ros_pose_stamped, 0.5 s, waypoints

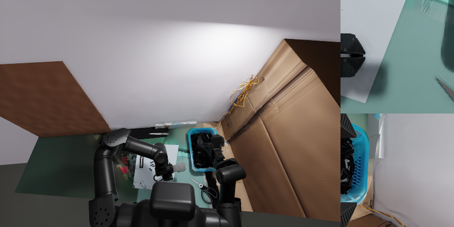R 484 -231 145, 79 13 -60, 17 -99 1, 108. L 218 20 15, 0 0 -100, -96 -27 0, 5. Camera 71 12 1225, 46 2 -89, 7 -100 2
right_pose: {position: {x: 0.4837, y: -0.2307, z: 0.1455}, orientation: {x: -0.890, y: -0.080, z: -0.448, w: 0.032}}
right_gripper: {position: 0.1078}
left_pose: {position: {x: 0.2178, y: 0.0204, z: 0.0153}, orientation: {x: -0.796, y: 0.605, z: -0.003, w: 0.001}}
left_gripper: {position: 0.0049}

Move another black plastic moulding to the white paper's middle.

left_pose: {position: {x: 0.2348, y: 0.0539, z: 0.0428}, orientation: {x: -0.796, y: 0.605, z: 0.001, w: -0.001}}
left_gripper: {position: 0.0000}
